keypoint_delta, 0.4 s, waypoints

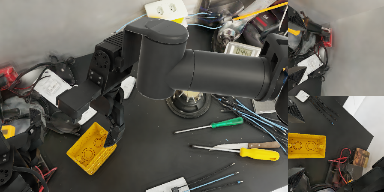R -131 679 201, -30 87 -40, -81 0 59, 91. L -292 628 219, -35 57 74, 90 0 43, 77. Camera 865, 0 92 40, 100 0 0

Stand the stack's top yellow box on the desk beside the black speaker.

R495567484489499501502500504 L500500500496500498504500502
